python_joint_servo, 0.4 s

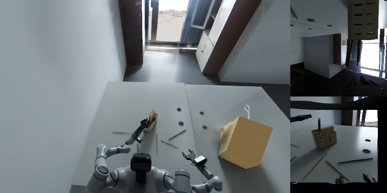R joints -13 116 -23 -80 -107 -102 90, 246 -398 156, 75 36 -55, 42 -91 -2, 62. L joints -39 -106 155 68 94 -45 -329, 499 -34 278, 80 -59 8, 59 81 1, 19. Camera -64 -30 1349, 63 2 -78, 3 -100 0
right.servo_j([-0.231, 2.017, -0.398, -1.403, -1.867, -1.785, 1.569])
right.gripper.move(0.062)
left.servo_j([-0.686, -1.848, 2.706, 1.183, 1.640, -0.782, -5.736])
left.gripper.move(0.019)

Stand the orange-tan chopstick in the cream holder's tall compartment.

left.servo_j([-0.632, -1.788, 2.697, 1.311, 1.604, -0.763, -5.659])
left.gripper.move(0.021)
